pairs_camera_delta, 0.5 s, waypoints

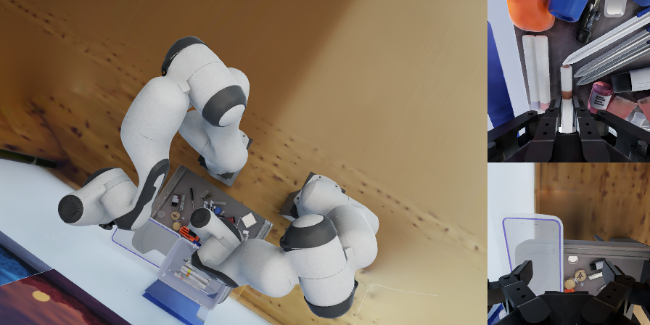R -420 165 1021, 0 16 99, 50 -86 14, 85. L -102 330 1194, 11 48 87, 48 -80 37, 12. Camera 1259, 0 -16 -99

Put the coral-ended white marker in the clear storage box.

R: position x=+0 y=+0 z=+0 grip=+1 | L: position x=+2 y=+1 z=-2 rotation rx=+0.0 ry=-0.1 rz=+0.0 grip=-12
